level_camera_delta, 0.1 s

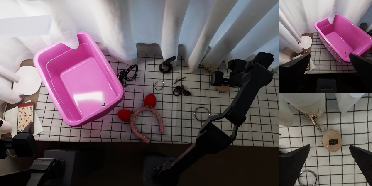R 400 778 273, 3 97 25, 99 0 -14, 86. L -354 522 55, 4 68 73, 100 0 -5, 86. Camera 859, 0 96 28, 100 0 0

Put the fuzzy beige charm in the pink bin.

R509505502500499500500
